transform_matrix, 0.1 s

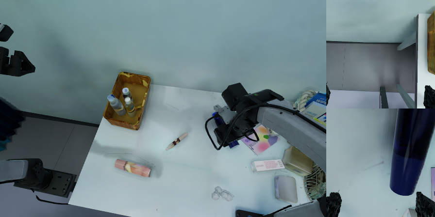R 262 -253 87, -2 -2 -100, 57 -82 0, 76. L 275 446 323, 49 1 -87, 2 -100 1, 94. Camera -5 -52 710, 49 9 -87, 18 -98 0
right matrix: 0.824 0.566 -0.023 0.262 0.566 -0.824 -0.015 -0.253 -0.027 0.000 -1.000 0.087; gripper: 0.076
left matrix: 0.870 0.025 0.493 0.275 0.025 -1.000 0.005 0.446 0.492 0.008 -0.870 0.323; gripper: 0.094

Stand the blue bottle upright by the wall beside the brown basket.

right matrix: 0.844 0.536 0.005 0.312 0.536 -0.844 -0.006 -0.256 0.001 0.007 -1.000 0.072; gripper: 0.075
